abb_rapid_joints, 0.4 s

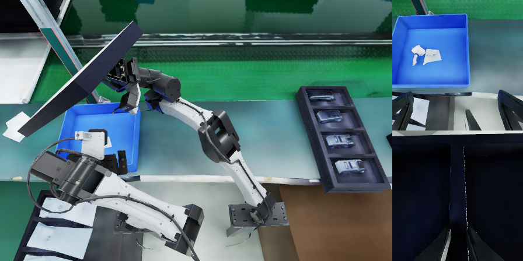R joints 46 139 124 86 -50 -56, 277 255 466, -41 68 61, -21 -72 67, 16. L joints 66 43 63 -84 38 55, 148 284 257, 71 6 -70, 5 -100 -4, 98. Camera -127 36 859, 50 -3 -86, -5 -100 1
T_ROB_R: MoveAbsJ [45.6,138.5,124.3,86.1,-50.0,-55.9], vmax, fine, tool0;
T_ROB_R: g_MoveTo 16.4;
T_ROB_L: MoveAbsJ [66.0,43.4,63.5,-83.7,38.3,54.5], vmax, fine, tool0;
T_ROB_L: g_MoveTo 98.2;

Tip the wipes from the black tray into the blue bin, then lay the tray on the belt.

T_ROB_R: MoveAbsJ [46.8,126.0,98.6,85.9,-29.4,-56.9], vmax, fine, tool0;
T_ROB_R: g_MoveTo 0.0;
